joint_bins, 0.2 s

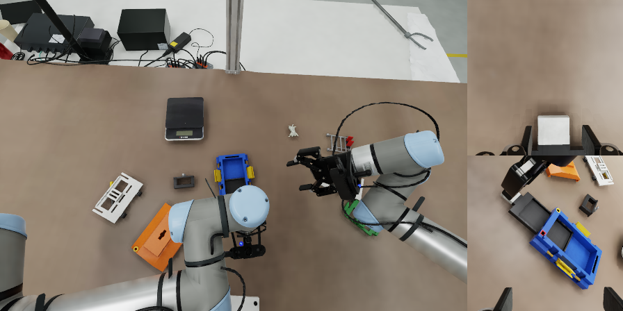R joints 46 -71 84 -13 134 -50, 447 -222 141, 1 71 -71, 65 53 54, 88. L joints -18 -145 -77 -91 -103 -266, 303 -70 31, -8 -1 -100, -14 99 0, 52. Camera 255 -28 725, 40 -1 -92, 4 -100 3

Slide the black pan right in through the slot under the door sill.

128 128 128 128 128 128 255 128 128 131 125 128 127 150
